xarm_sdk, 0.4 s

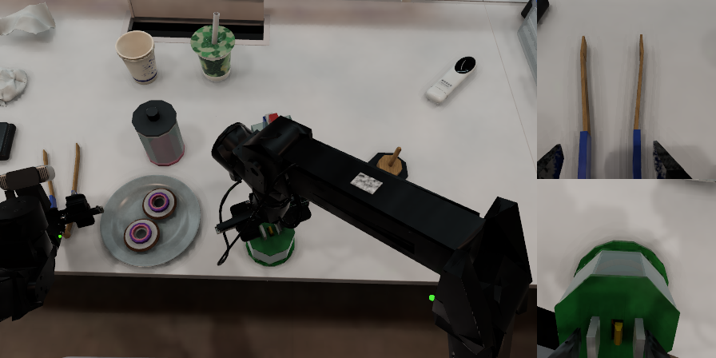R 266 -17 79, 0 2 -100, 38 -93 -1, 39. L 327 365 40, 80 23 -55, 27 -96 0, 57. Camera 8 -6 737, 47 -1 -88, 1 -100 2
right.set_servo_cartesian([265.6, -16.6, 79.4, -179.2, -0.6, 22.1])
right.set_gripper_position(379)
left.set_servo_cartesian([327.1, 364.9, 39.6, 179.7, -56.3, 16.2])
left.set_gripper_position(551)

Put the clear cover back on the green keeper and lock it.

right.set_servo_cartesian([265.9, -18.5, 79.0, -179.9, -0.4, 32.3])
right.set_gripper_position(295)
left.set_servo_cartesian([326.9, 365.0, 39.3, 179.7, -56.3, 16.1])
left.set_gripper_position(548)
